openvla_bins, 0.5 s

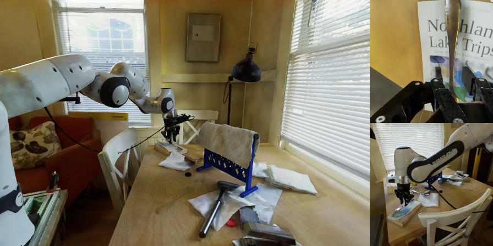R -82 117 1171, 9 92 37, -76 30 -57, 33. Camera 430, 1 -98 -21

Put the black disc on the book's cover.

136 124 78 131 161 143 155
